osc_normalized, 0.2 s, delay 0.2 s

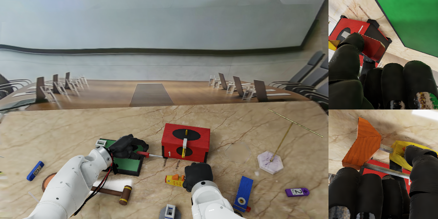R 413 -78 51, 23 42 -88, -93 35 -8, 16, tips 12 -132 185, 13 -158 185, -3 -130 114, 11 -124 105, 25 -126 96. L 528 81 72, -23 -86 -45, 97 -25 -1, 9, tips -6 146 197, -9 153 183, -25 138 99, -4 131 97, 12 130 94. Camera 33 23 810, 70 -2 -71, -5 -100 -2

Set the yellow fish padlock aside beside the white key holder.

[-0.003, -0.002, -0.022, 0.000, 0.000, 0.000, 1.00, 0.000, 0.000, 0.000, 0.000, 0.000, 0.000, 0.000, 0.000, 0.000, 0.000, 0.000, 0.000, 0.000, 0.000, 0.000, 0.000, 0.000, 0.000, 0.000, 0.000, 0.000, 1.00, 0.000, 0.000, 0.000, 0.000, 0.000, 0.000, 0.000, 0.000, 0.000, 0.000, 0.000, 0.000, 0.000, 0.000, 0.000]
